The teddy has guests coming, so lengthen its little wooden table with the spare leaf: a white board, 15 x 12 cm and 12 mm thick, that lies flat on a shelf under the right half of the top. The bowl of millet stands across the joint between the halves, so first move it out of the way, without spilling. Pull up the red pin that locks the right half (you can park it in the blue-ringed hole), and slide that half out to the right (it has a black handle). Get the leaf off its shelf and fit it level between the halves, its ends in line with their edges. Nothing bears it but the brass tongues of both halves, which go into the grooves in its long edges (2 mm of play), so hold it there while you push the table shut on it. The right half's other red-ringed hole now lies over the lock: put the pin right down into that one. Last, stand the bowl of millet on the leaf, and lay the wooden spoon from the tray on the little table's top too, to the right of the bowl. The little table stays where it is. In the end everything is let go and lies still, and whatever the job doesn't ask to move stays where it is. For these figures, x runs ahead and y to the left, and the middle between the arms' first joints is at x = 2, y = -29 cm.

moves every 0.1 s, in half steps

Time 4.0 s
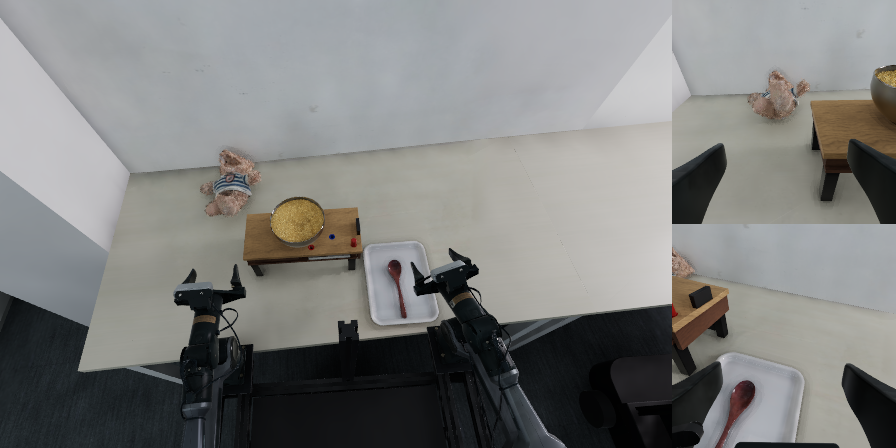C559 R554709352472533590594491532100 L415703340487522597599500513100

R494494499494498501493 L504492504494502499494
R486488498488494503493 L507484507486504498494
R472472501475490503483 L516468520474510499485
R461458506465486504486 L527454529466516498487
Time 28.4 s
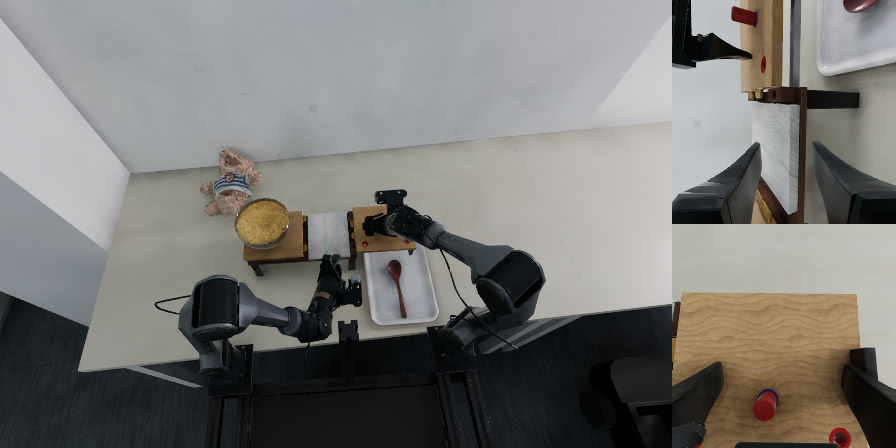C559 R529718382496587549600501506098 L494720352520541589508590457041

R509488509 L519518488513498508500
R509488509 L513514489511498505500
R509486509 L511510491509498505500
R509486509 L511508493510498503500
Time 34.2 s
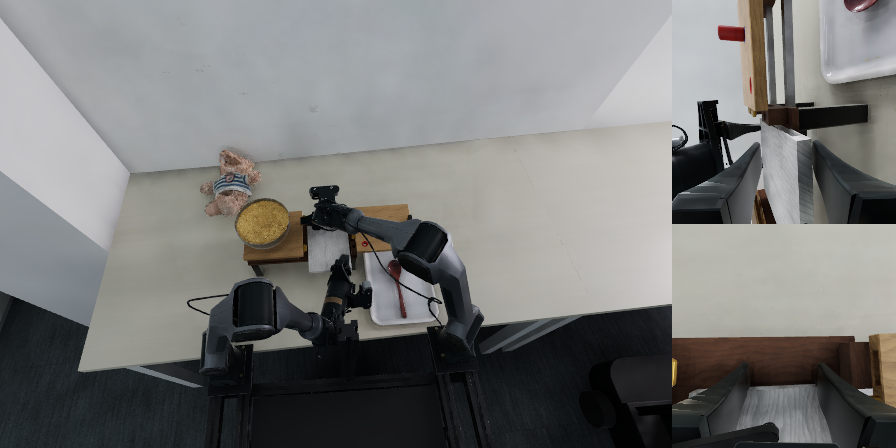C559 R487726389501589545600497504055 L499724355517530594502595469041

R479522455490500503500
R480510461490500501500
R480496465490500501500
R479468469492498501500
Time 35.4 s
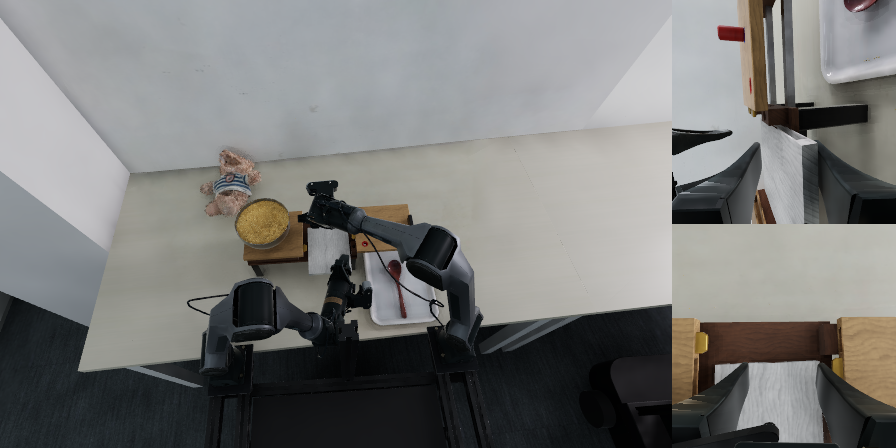C559 R488713384504589546600494503055 L499724355517530594502595469041

R472462485509496509500
R472464485509496509500
R472464485509496511500
R472464483507496511500
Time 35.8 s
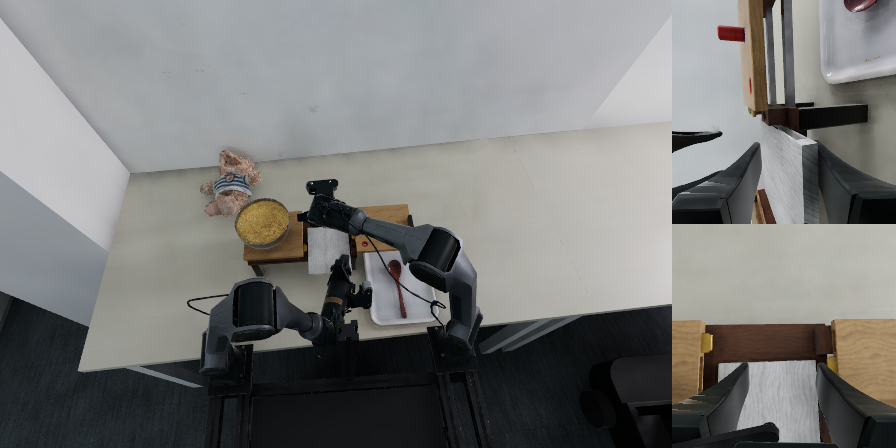C559 R488709383504587549600494503055 L499724355517530594502595469041

R472466483507496511500
R474472483505496509500
R471476487505496509500
R471480489503496508500
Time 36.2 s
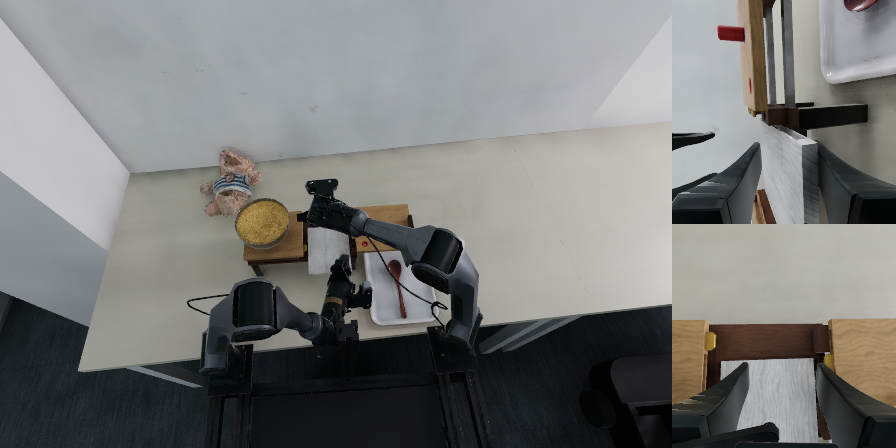C559 R488708382504587550600494503055 L499724355517530594502595469041

R471482489503496510500
R471484489503496510500
R471486489503496508500
R477486491503496508500
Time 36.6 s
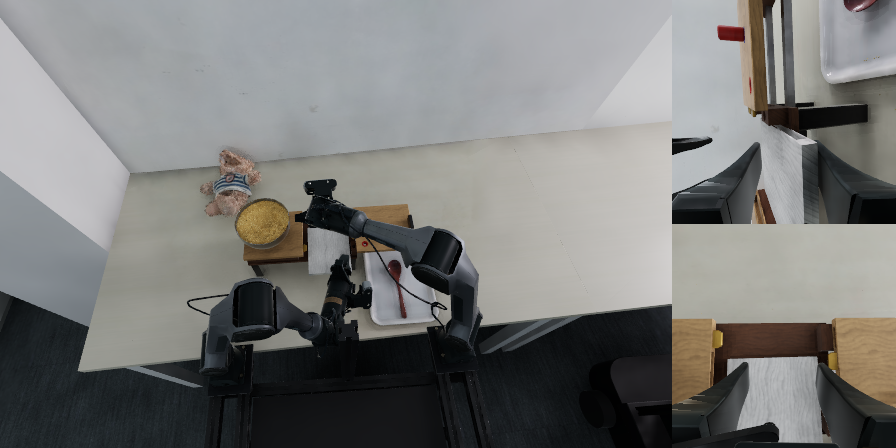C559 R487706381502586550600496503055 L499724355517530594502595469041

R485490494501498506500
R492494499
R494498501
R496500502
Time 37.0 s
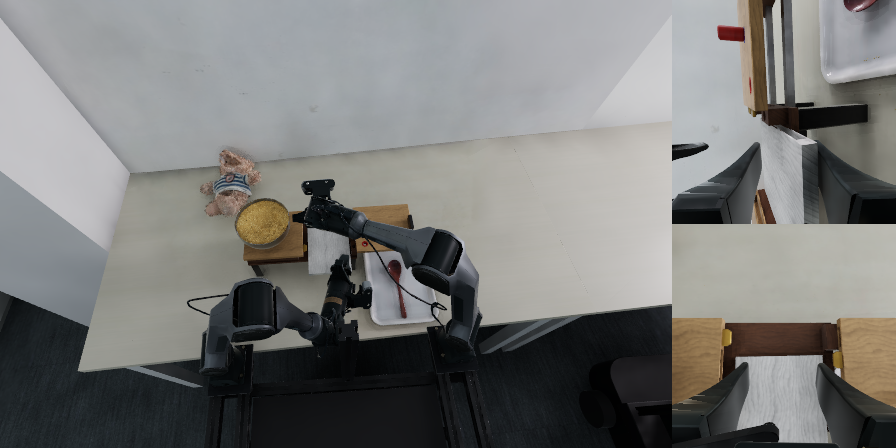C559 R485705381500586551600497504055 L499724355517530594502595469041

hold
hold
hold
hold
R522502501 L500494500
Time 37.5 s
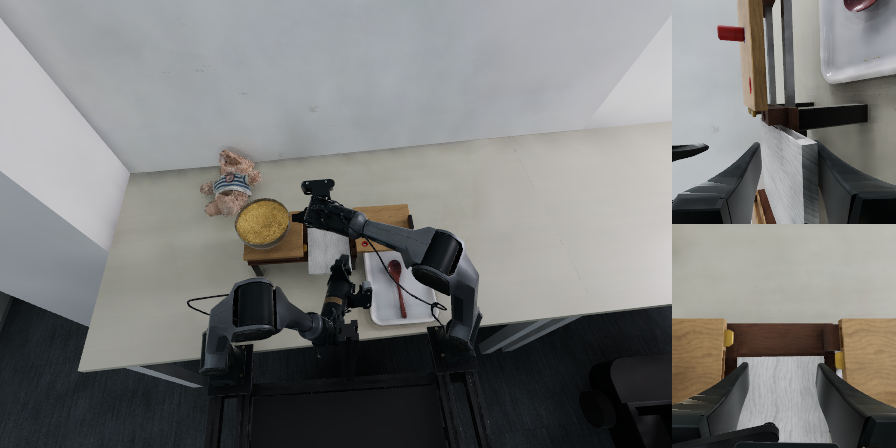C559 R485705381500586551600498504055 L499724355517530594502595469041

R542502501 L500490500
R570504504500500498495 L500484500502500500495
R586506506500500498495 L498480502504500500495
R592508505 L496478502
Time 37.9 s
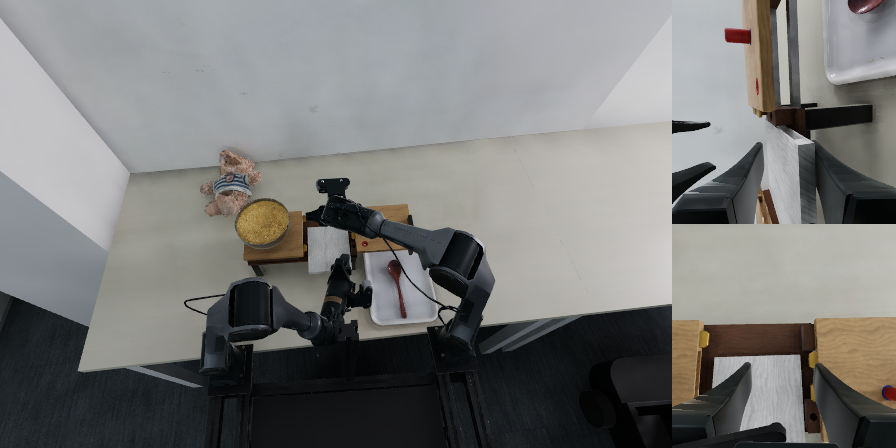C559 R495704381499586551600500503050 L499722355518530594501595469037

R594508505 L496476502504498500492
R592508505498496496500 L496474502504498498492
R592508505498496496500 L494474501
R590508502 L494476501
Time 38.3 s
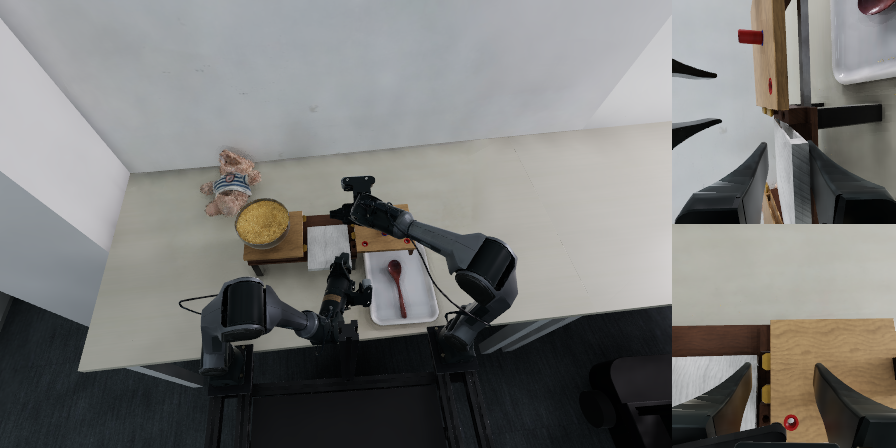C559 R510704382498586552600500504050 L499719356519529594502595470029

R592510503 L494482501
R592510503 L496484502504496500500
R590510502 L496488500504496500471
R591510500498496498500 L496490500502496500471
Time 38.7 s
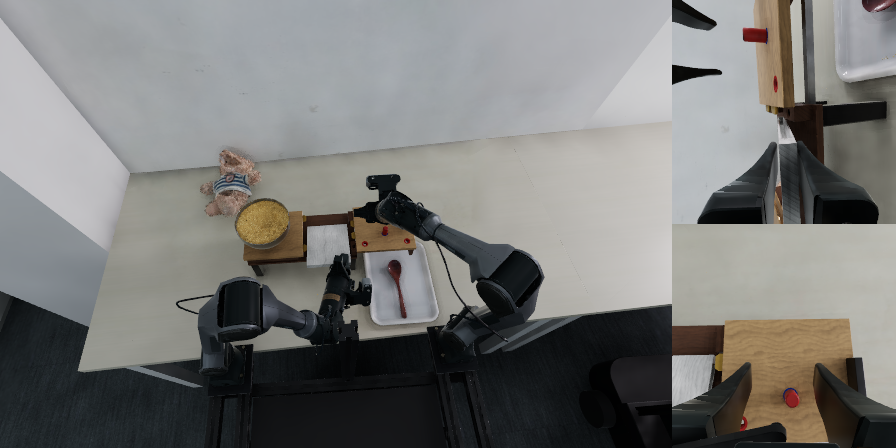C559 R526704384498586552600500503050 L498717356518528594501596471013

R589510500498494498500 L498490500502496498486
R589510500498494498495 L500498498500498500489
R589510500498494498495 L500498498500498498489
R577510499 L500498498500498498489
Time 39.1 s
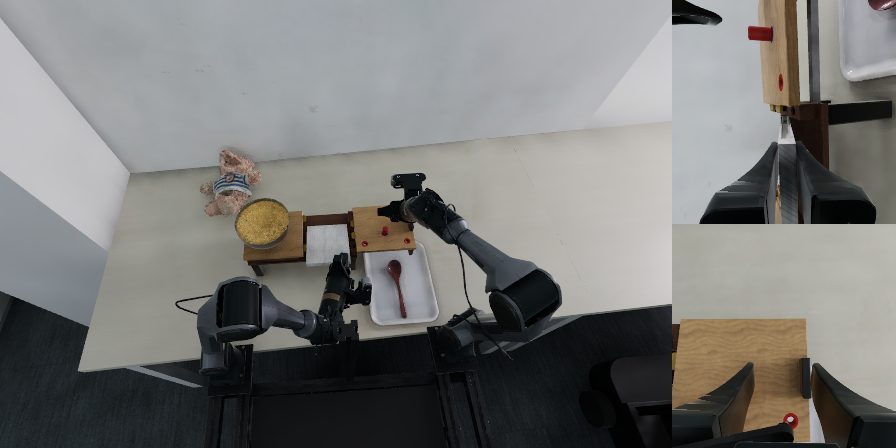C559 R539704384497586552600501505046 L498717356518528594501596472012

R551516498 L506494499
R529520497 L512490499502500498490
R513536495 L514488500
R506548497 L516488502
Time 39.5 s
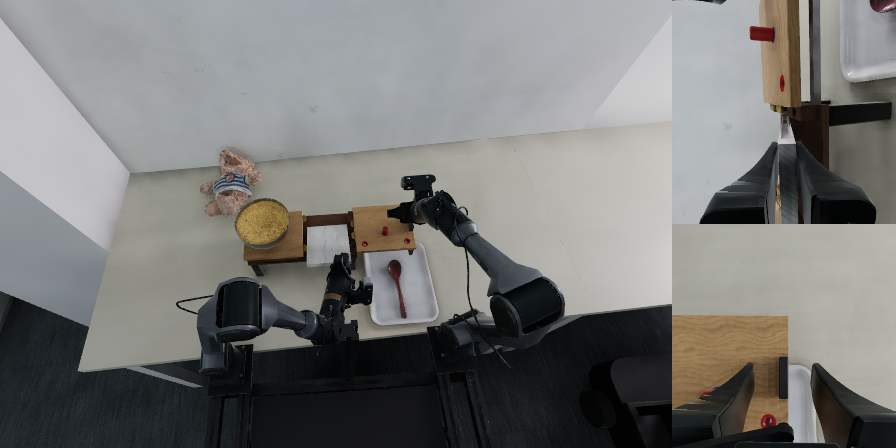C559 R545706384496586552600501506046 L499716356517528595502596471012

R502558496 L510488501
R500564498 L502488500502504500490
R502558498 L500492502
R502550496 L500494504
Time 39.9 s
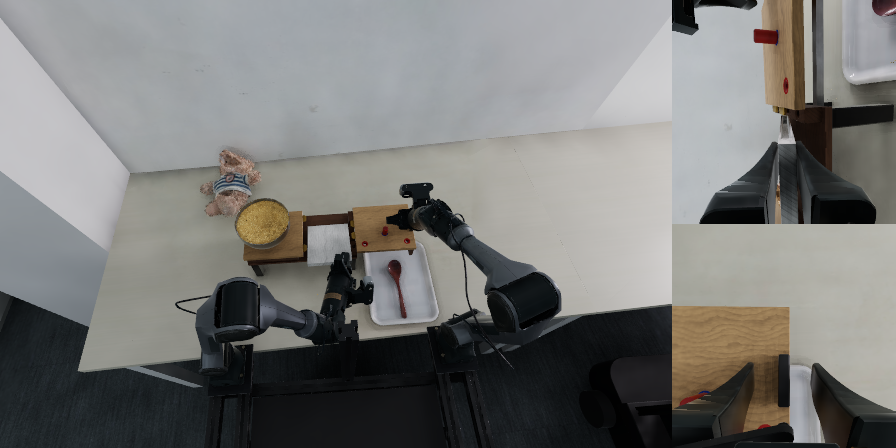C559 R545714384496585552600501506046 L499715356517528594503596471012

R500534496 L500506514
R500524496 L501514524
R500518496 L502520532
R501516494496498496500 L500524536
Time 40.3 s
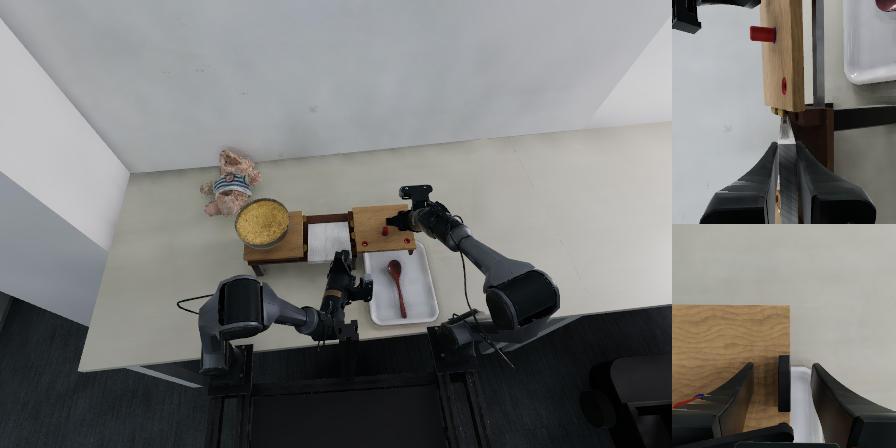C559 R545716384496585552600501506046 L499717359518527595502596472012

R501516494494498495500 L501520526
R503512494 L499518524502502500490
R502508496 L499516524502502500490
R502506496 L497516526504500500490
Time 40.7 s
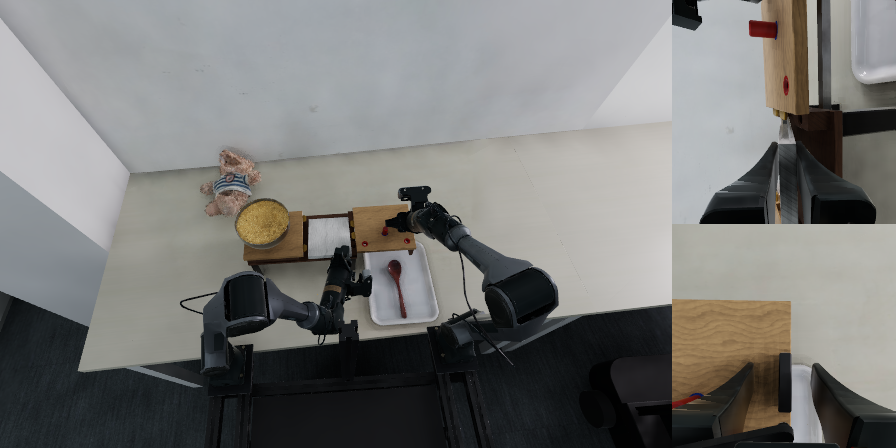C559 R545717384497586551600500507046 L499718362518525595502597474012

R502504496 L497516524
L498514520
L496514520502500500490
L495514522
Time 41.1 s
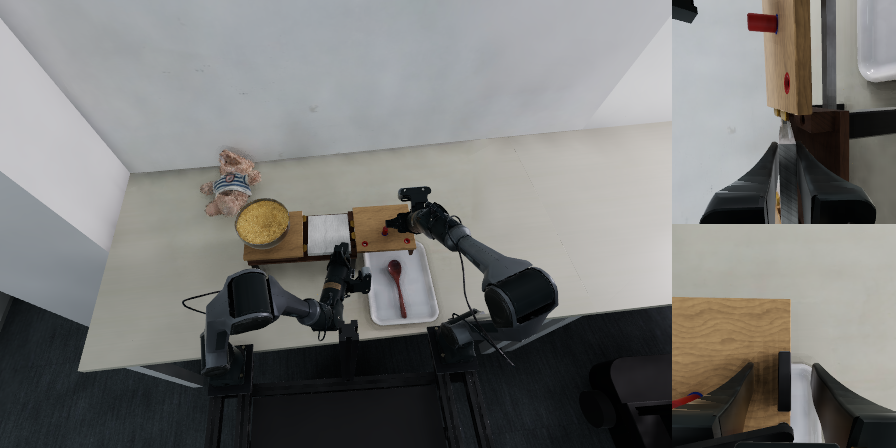C559 R545717384497586551600500507046 L498718365518523596502597476012

L495512522504500500490
L498512516
L499510510
L499510506
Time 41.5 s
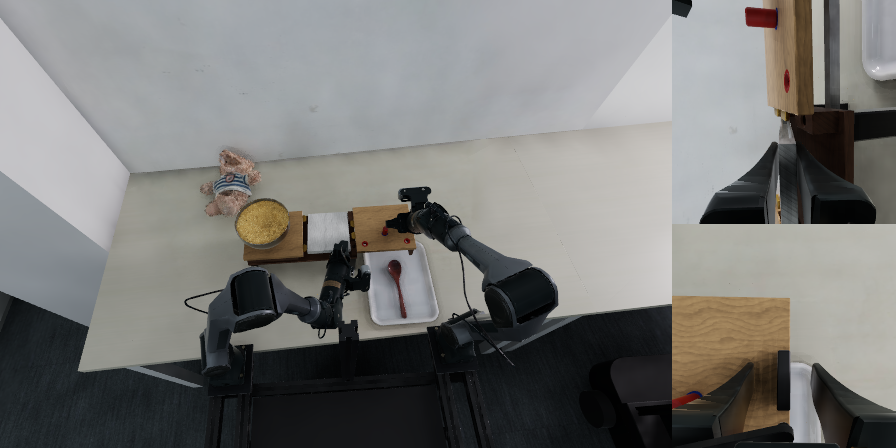C559 R545717384497586551600499507046 L498719366518522596502597478012

L499510506
L499508506
L499508506
L499508506
L500508504
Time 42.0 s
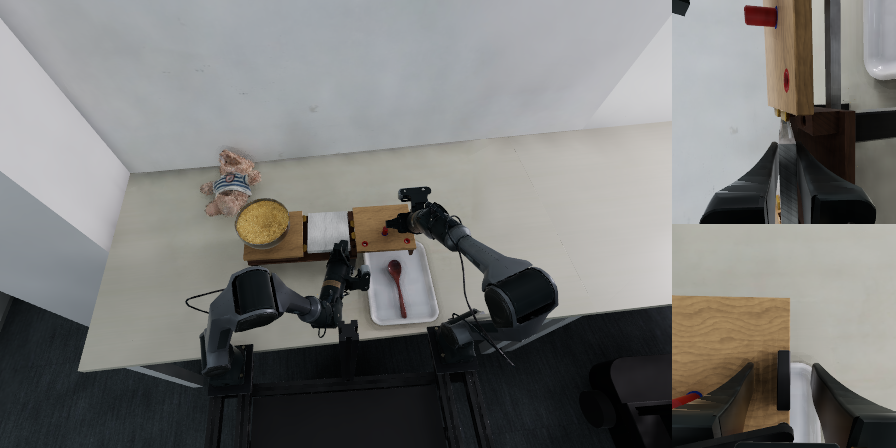C559 R545717384497586551600499507046 L498719367518521596502598479012

L500506502
L500506500
L500506500
L500506500
L500504498
L500504498
L500504500
L500504498
L500504498
L500504500
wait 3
L500502498
L500500498
L500496496
L503492492
L503490492
L501490492
L501490494
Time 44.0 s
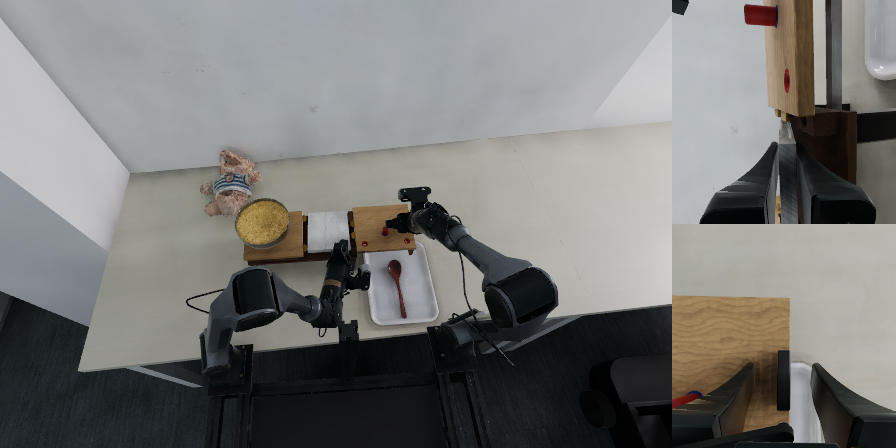C559 R545717384497586550600499507046 L498719367518521596502598478012

L501490494
L501492494
L501492494
L501492494
L501494494
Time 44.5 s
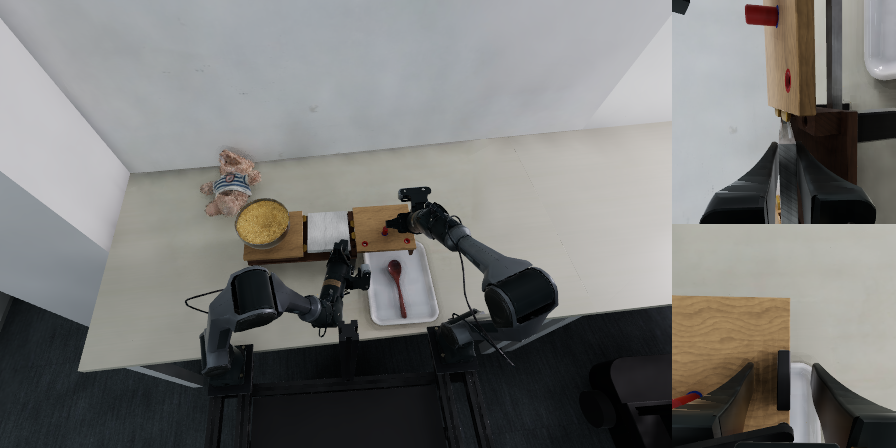C559 R545717384497586550600499507046 L498719367518522596502597478012

L501494494
L500496496
L500496498
hold
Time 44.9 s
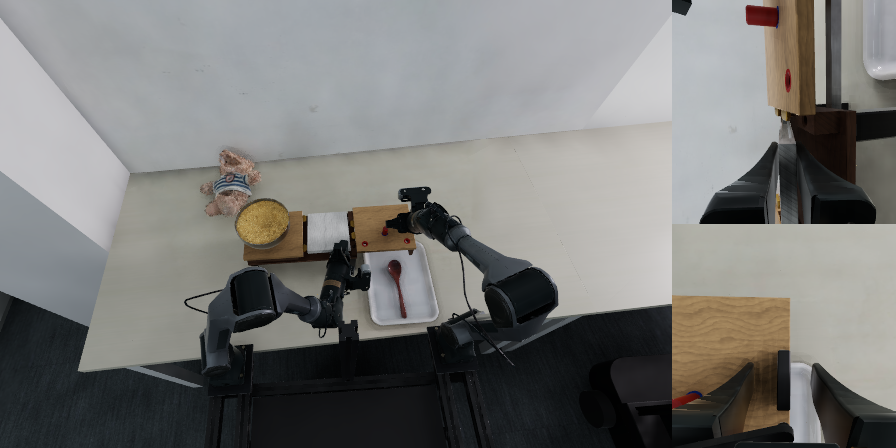C559 R545717384497586550600499507046 L498718367518522596502597477012

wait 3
L500496500
L500494498
L502494498
L502494498
L502494500
L502494500
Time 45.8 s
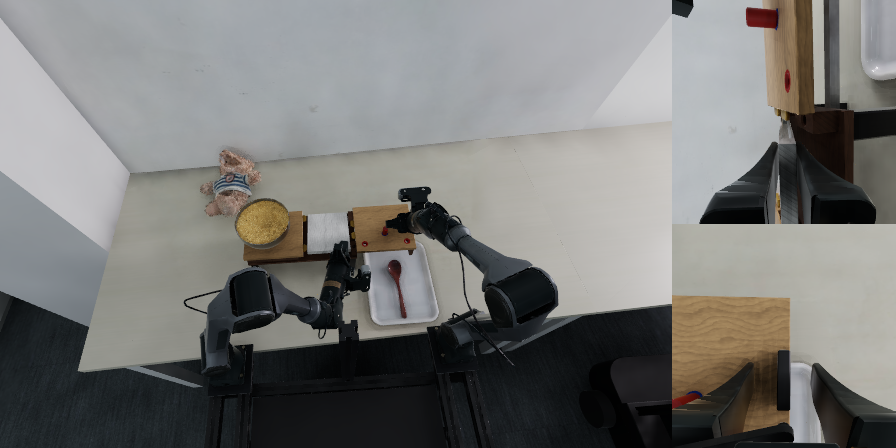C559 R545717384497586550600499507046 L498718366518522596502597477012

L502494500
L502494502
L502494502
L502494502
L502494502
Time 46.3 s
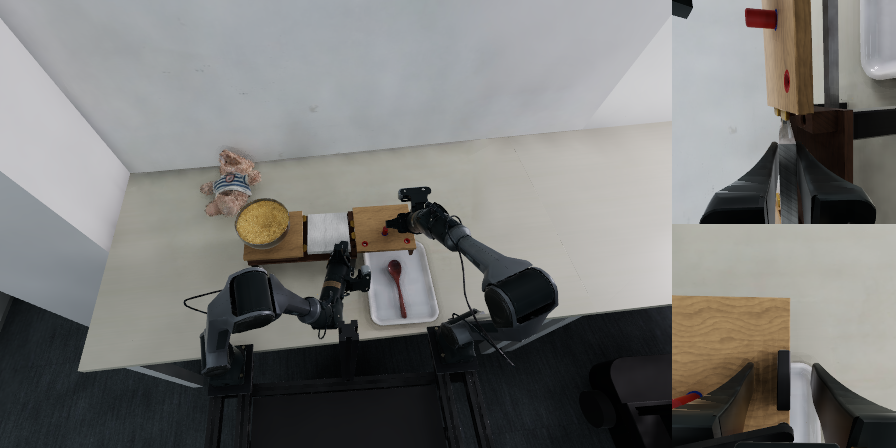C559 R545717384497586550600499507046 L498718366518522596501597477012

L502494502
L500494502
L500494502
L500494502
L500496502
L502496502
L500496502
L500496500
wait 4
L500496502
L502496502
L502496502
L502496502
L500496502
hold
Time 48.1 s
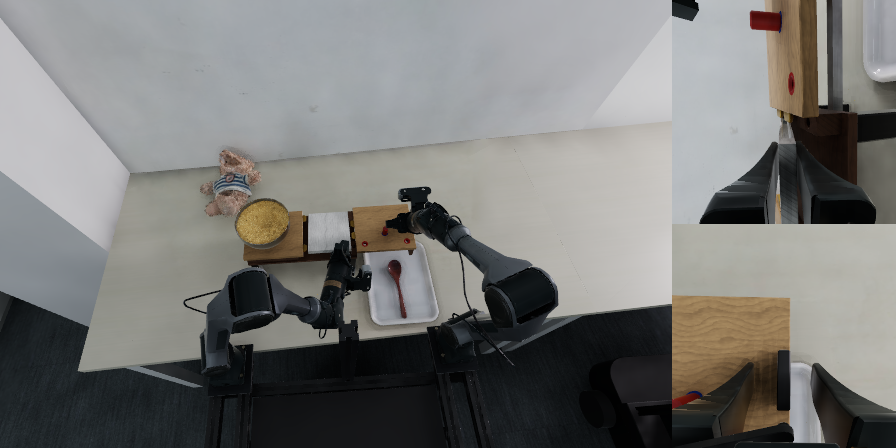C559 R545717384497586550600499507046 L499718366518522596502597477012

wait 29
L500502502
L500502502
L500500500
hold
hold
hold
hold
hold
hold
hold
hold
hold
hold
L500500500
L500500500498498500490
L498502500
L498502502
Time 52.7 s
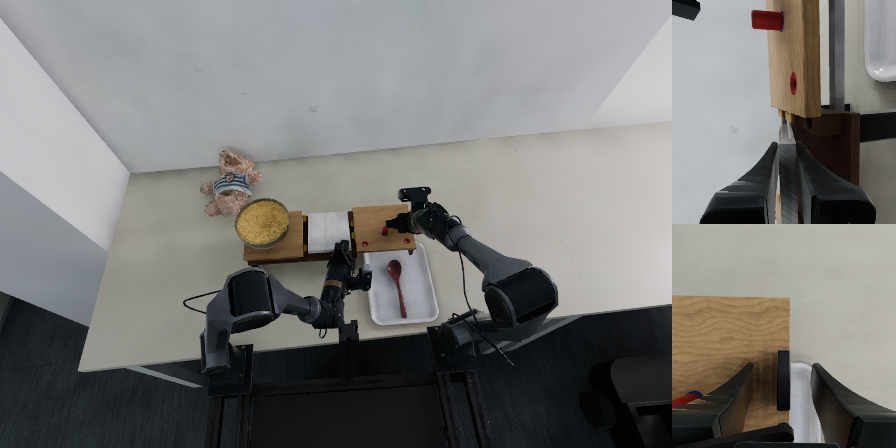C559 R545717384497586550600499507046 L499717366517522596502597477012

hold
hold
hold
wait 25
L500492500
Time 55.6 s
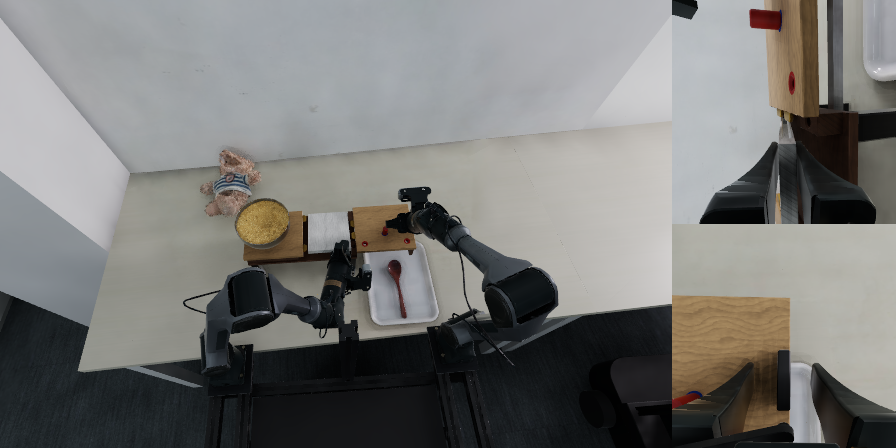C559 R545717384497586550600499507046 L498717366517523596502597477012

L500488500
L500478500
L500472500
L500474500
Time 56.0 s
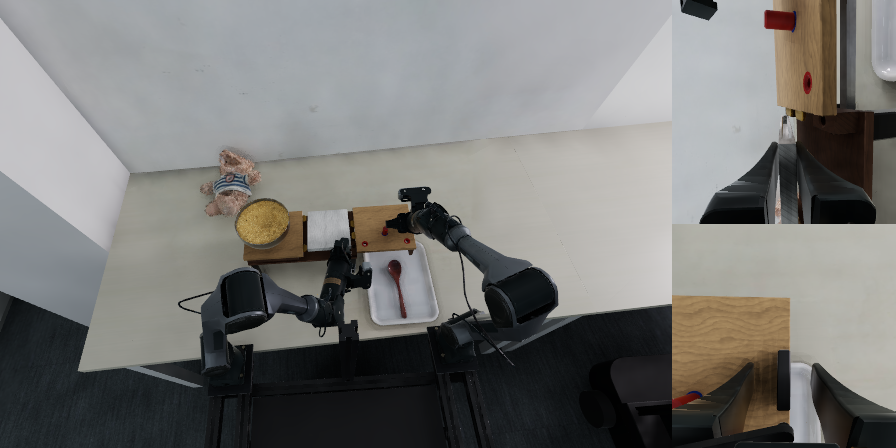C559 R545717384497586550600499507046 L498714366517523596502597477012

L500478500
L500490500
L502498500500502502490
L504502500500504502490
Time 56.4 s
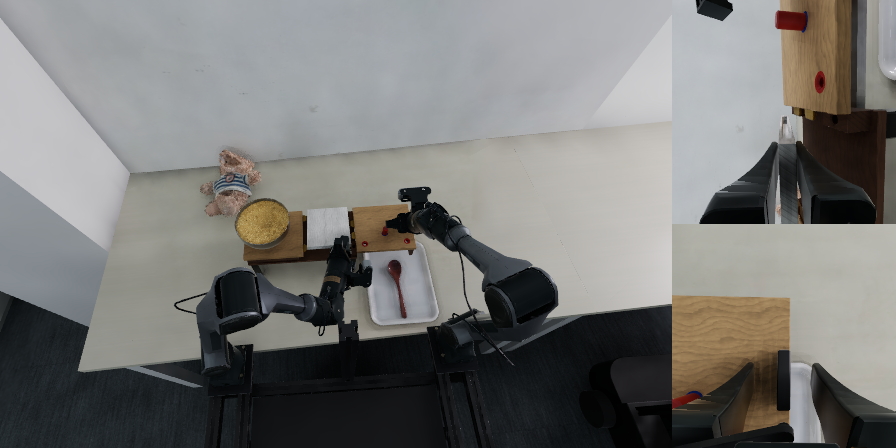C559 R545717384497586550600499507046 L498712367517523596502597477012

L504502502500506504490
L506502501500506504490
L506502501502508504490
L504502498502506504490
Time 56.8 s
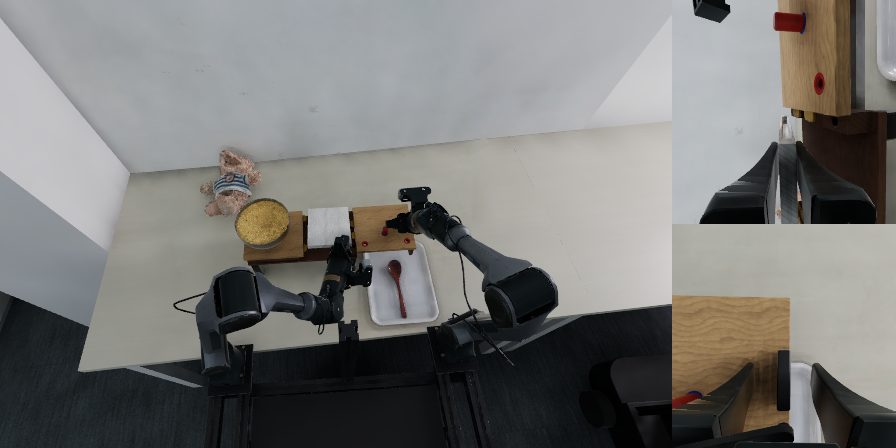C559 R545717384497586550600499507046 L499712367518523595501597476012

hold
hold
L500504498
hold
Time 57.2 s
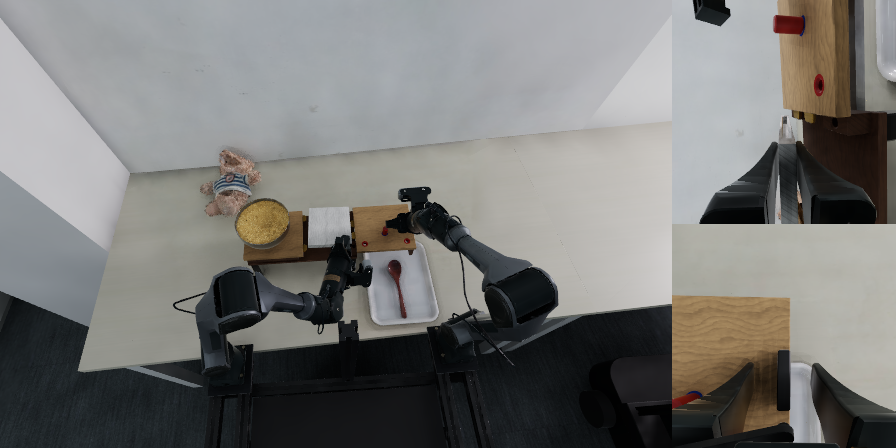C559 R545717384497586550600499507046 L499712367519523595500597477012

hold
hold
hold
hold
L500502500500500500508
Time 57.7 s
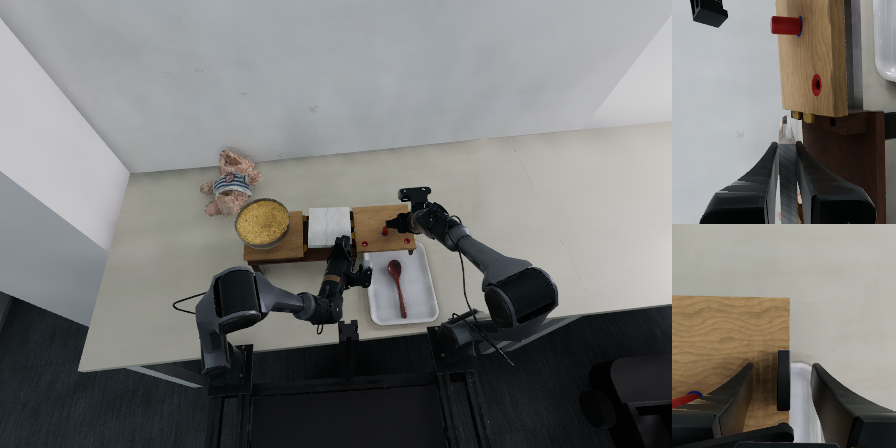C559 R545717384497586550600499507046 L499712367520523595499597477012

hold
L500506500
L500508500
L500512498
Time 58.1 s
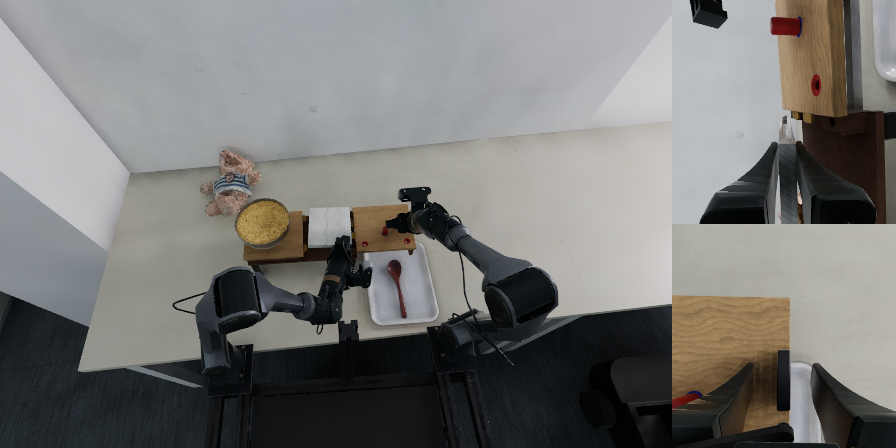C559 R545717384497586550600499507046 L499712367520523595499597477012

L500518498
L500522498500498502500
L500522498
L498524496502498502514
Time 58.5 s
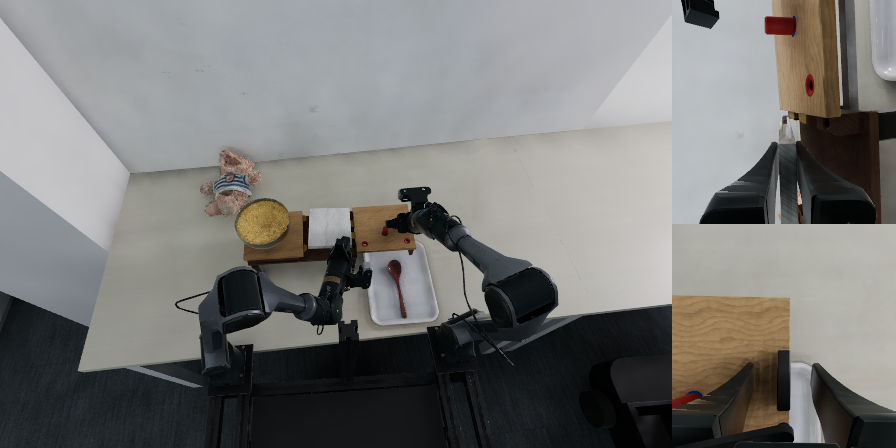C559 R545717384497586550600499507046 L499714367520522595498597478015

L498528496
L499528494500500502495
L501524494500500502495
L501522494500500502495
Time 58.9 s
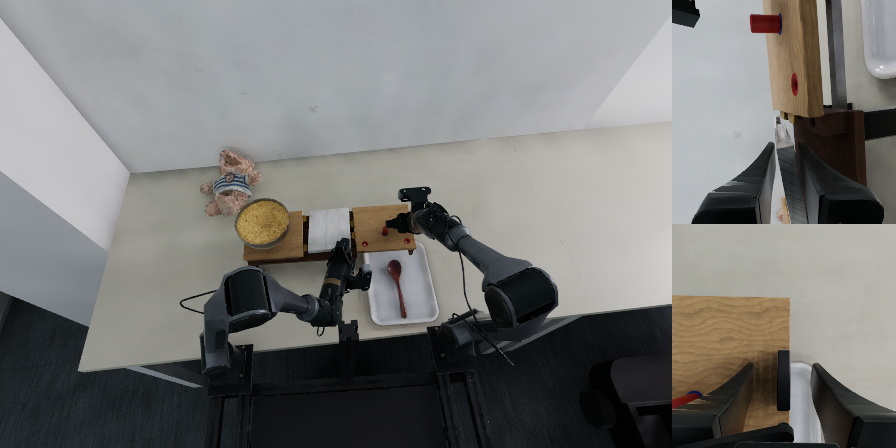C559 R545717384497586550600499507046 L499716367520523595497597478018

L501526494
L501526494
L499524494
L498520496
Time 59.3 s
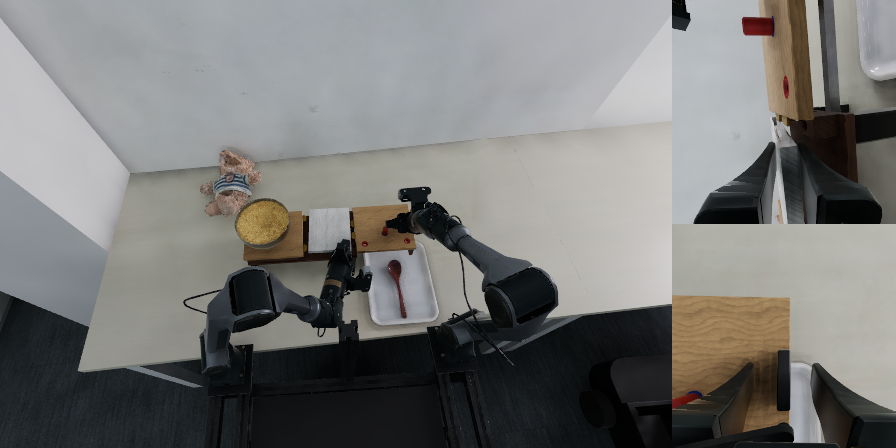C559 R545717384497586550600499507046 L499718367520522595496598478016

L498518496
L496516496
L496516496
L496514496
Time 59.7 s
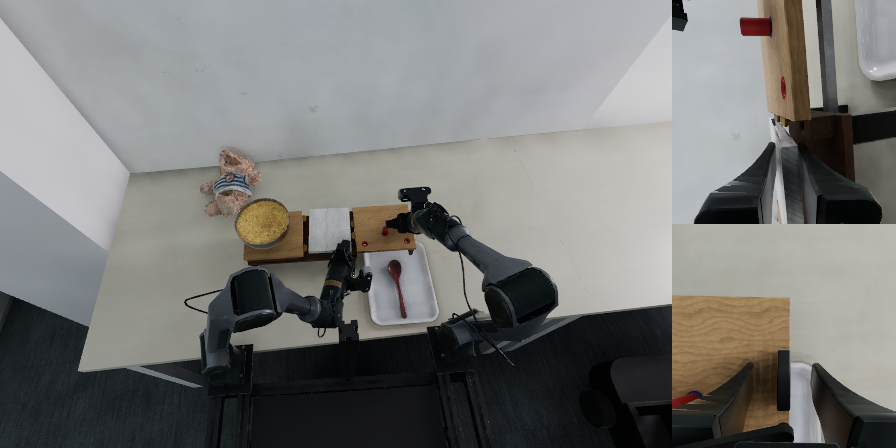C559 R545717384497586550600499507046 L499719367520522595497598478016

L496512496
L498512496
L498510498
L498508498
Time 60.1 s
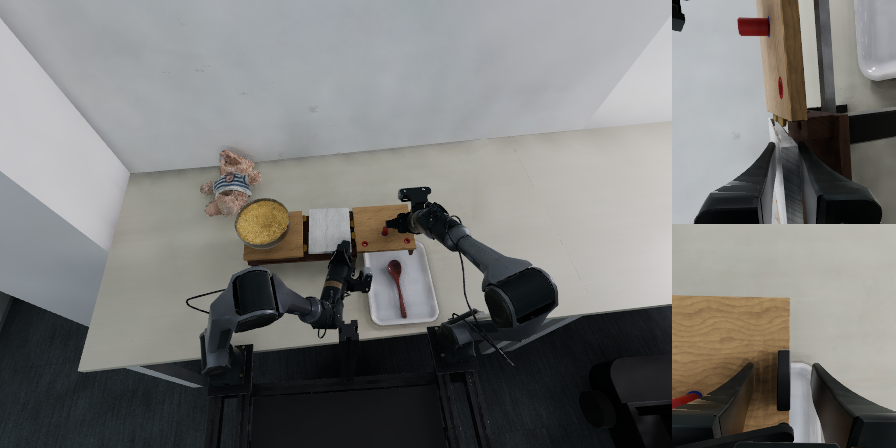C559 R545717384497586550600499507046 L499719366520521596496598479016

L498508498
L498508498
L500506498
L500506498
L500506498
L500506498
R498500502 L500506498
R494500501 L500506498
R490500501 L500508496
R486500500 L498510496
R484498500 L498510496
R482498502 L498512496
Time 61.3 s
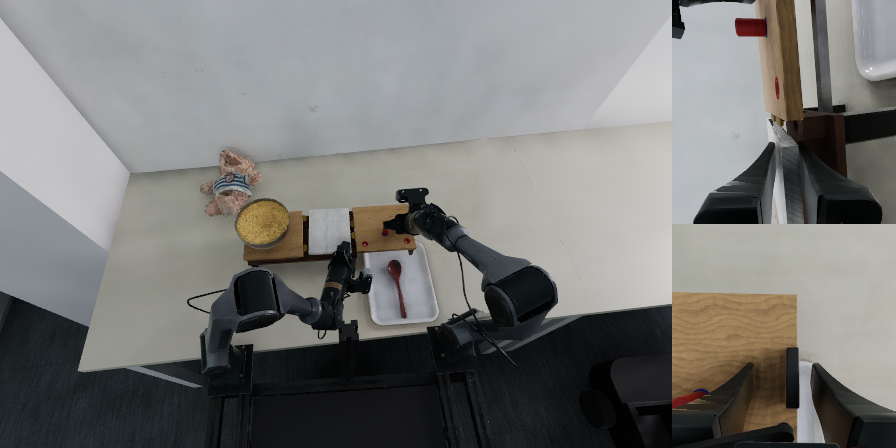C559 R543718383497587550600500507046 L499720366520521596497598479017

R483496504 L498512496
R487496505 L500510496
R493496505 L500510496
R495496506 L500510498
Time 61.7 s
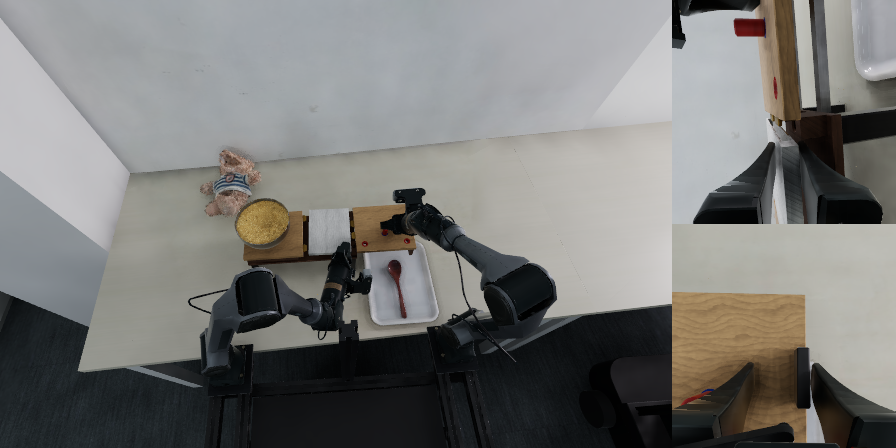C559 R542718383497587550600500507046 L499720366520521596497598479017

R498496504 L500508498
R498496504 L500508498
R498496504 L500508498
R498496504 L500506498
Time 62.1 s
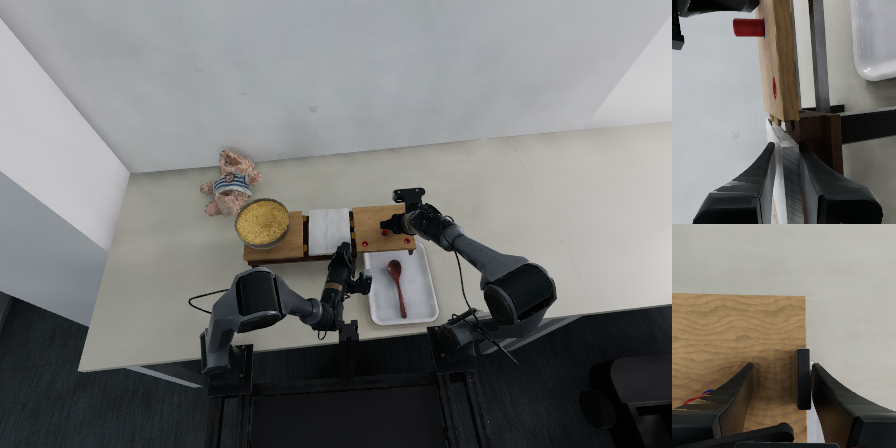C559 R541718383497586550600499507046 L499720366520521596497598479017

R498498504 L500504498
R500498502 L498504498
L500504500
hold
R498500500
R494500499
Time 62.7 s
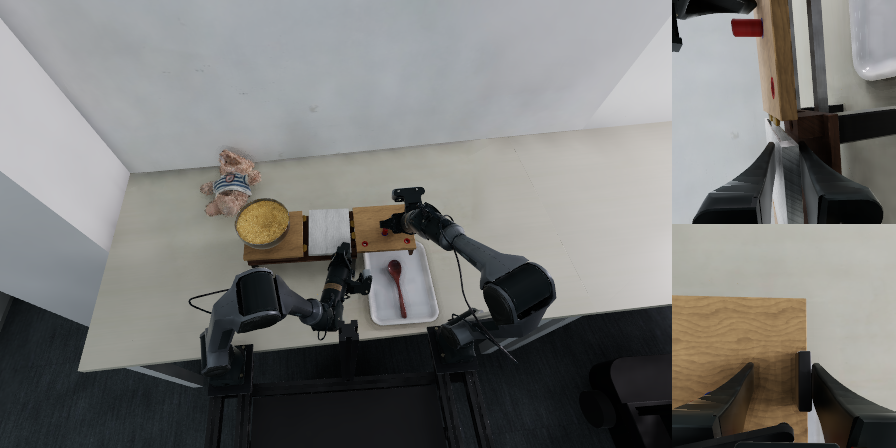C559 R541717383497586550600499507046 L499721366520521596496598479017

R490500499
R488500499
R488500499
R482500498
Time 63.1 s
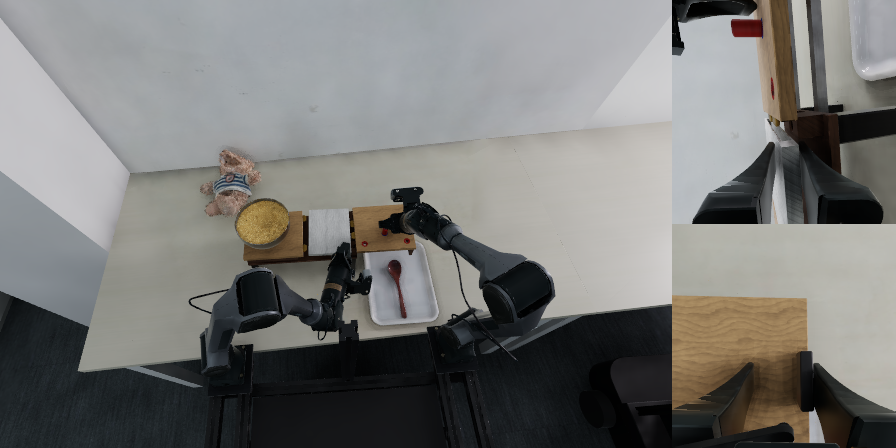C559 R541718383499586550600498506046 L499721366520521596496598479017

R482500500
R482500500
R486500498
R488500499
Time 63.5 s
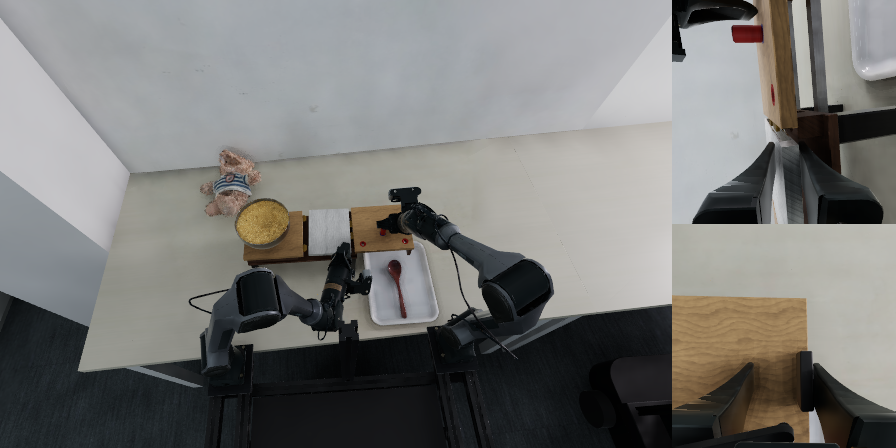C559 R540718383499586550600498506046 L499721366520521596496598479017

R490500499
R490500499
R490500501
R492500501
R494500499
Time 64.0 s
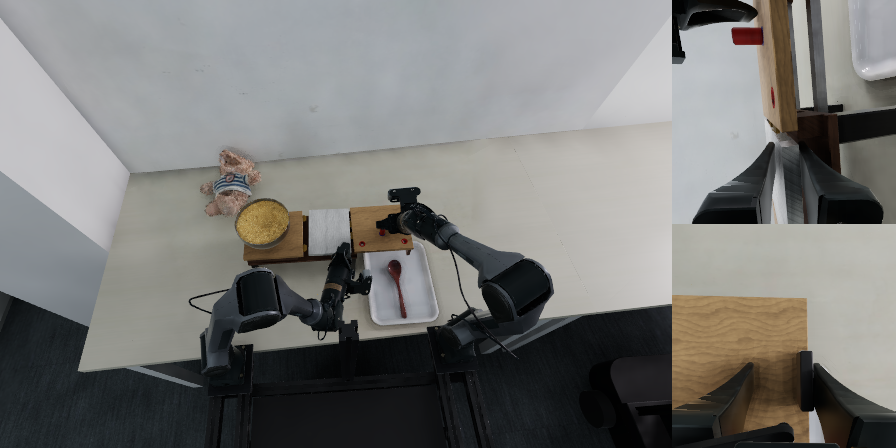C559 R539718383499586550600498506046 L499721366520521596496598479017

R494500501
R494500501
hold
hold
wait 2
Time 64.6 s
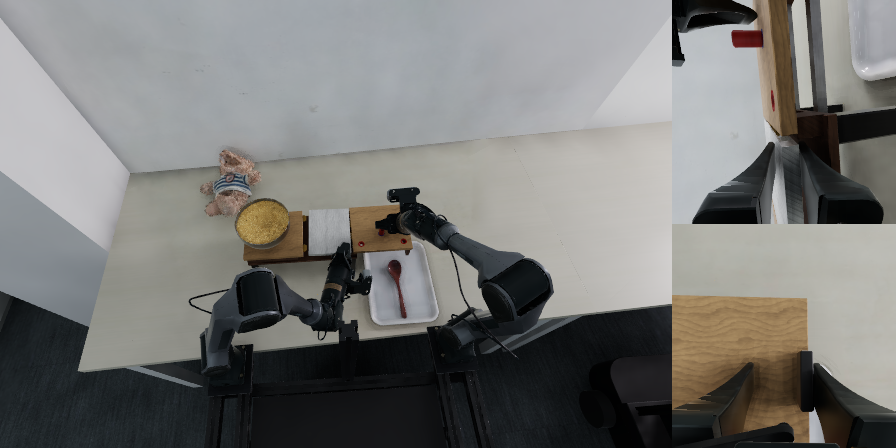C559 R538718383498586550600498507046 L499721366520521596496598479017

hold
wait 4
R498498500
R494498499 L498500500500498502500
R490498499
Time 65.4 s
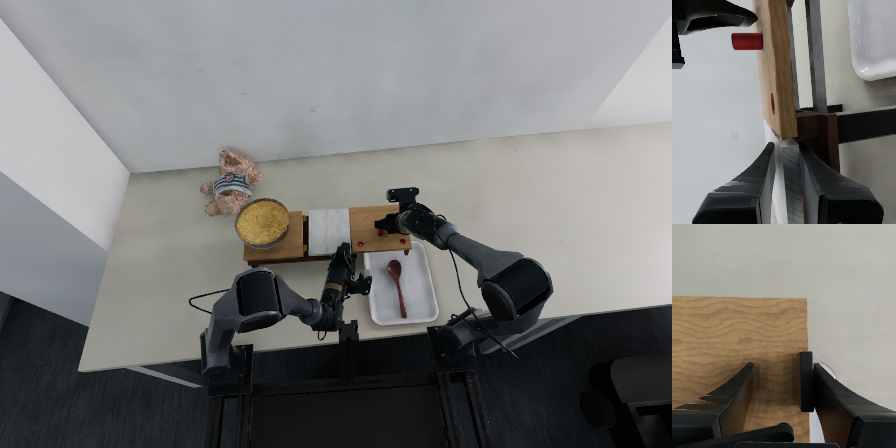C559 R538718383498586550600499506046 L499721366520522596496598479017

R490500499 L496498500
R486500498 L494498499500498502500
R486498498 L492498499498496502500
R488498499 L492498499
